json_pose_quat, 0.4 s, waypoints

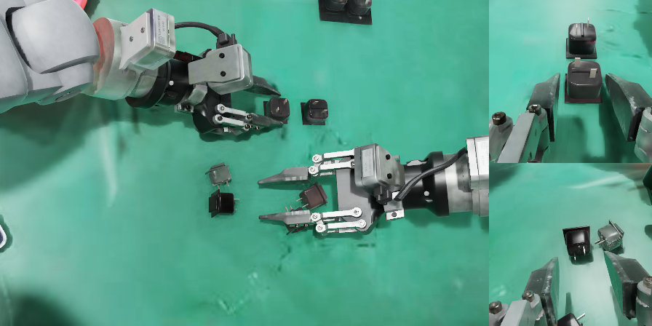R 289 4 43, 4 84 -54, 100 -5 0, 38. L 408 -20 18, 0 -89 -45, -100 0 0, 37. Camera 150 213 697, 26 -26 -93, -7 -97 25
{"right": {"position": [0.289, 0.004, 0.043], "rotation": [0.333, -0.634, -0.605, -0.348], "gripper": 0.038}, "left": {"position": [0.408, -0.020, 0.018], "rotation": [0.371, 0.603, -0.603, 0.368], "gripper": 0.037}}

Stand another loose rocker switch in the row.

{"right": {"position": [0.285, 0.009, 0.038], "rotation": [0.335, -0.635, -0.605, -0.345], "gripper": 0.036}, "left": {"position": [0.400, -0.004, 0.058], "rotation": [0.360, 0.611, -0.609, 0.356], "gripper": 0.042}}
